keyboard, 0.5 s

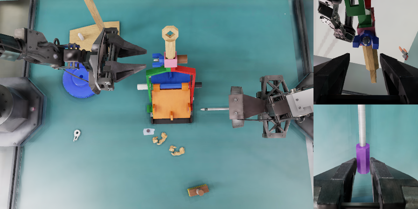R 254 738 156, 0 99 17, -2 -17 99, 14. L -64 597 246, 100 0 -4, 4 20 98, 34. Camera 792, -4 97 22, 100 5 0

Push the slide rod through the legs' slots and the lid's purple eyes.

R> s1 x14 L> a5 r18 w2 k20 q1 l1 x14
